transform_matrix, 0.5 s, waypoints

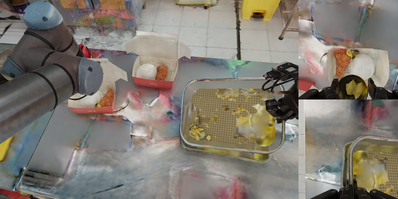R 416 -241 202, 15 0 -99, -3 100 0, 4. L 491 374 175, 17 3 -98, -18 98 0, 56. Camera 71 5 769, 52 19 -83, 20 -97 -9
right matrix: -0.989 -0.032 0.146 0.416 -0.032 0.999 0.003 -0.241 -0.146 -0.002 -0.989 0.202; gripper: 0.004
left matrix: -0.968 -0.183 0.170 0.491 -0.180 0.983 0.034 0.374 -0.174 0.002 -0.985 0.175; gripper: 0.056

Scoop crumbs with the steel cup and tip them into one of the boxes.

right matrix: -0.999 -0.011 0.038 0.423 -0.011 1.000 -0.016 -0.239 -0.037 -0.016 -0.999 0.206; gripper: 0.000
left gripper: 0.017
